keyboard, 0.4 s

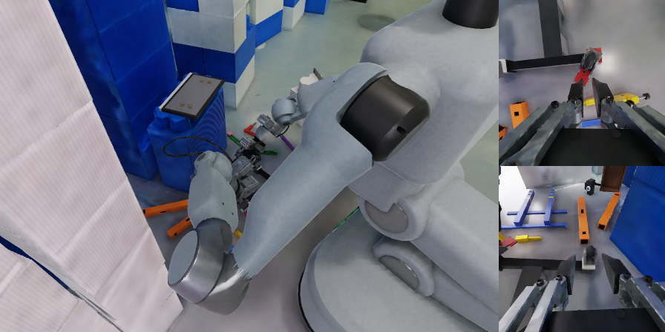R -57 892 756, -63 59 -50, -66 -7 75, 38. L -4 894 598, 30 93 21, 60 -1 -80, 12. Camera 1000, 0 75 67, 100 0 0

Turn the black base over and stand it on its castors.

R> d41 r12 w36 L> d13 r30 w39 k2 q2 j2 z50
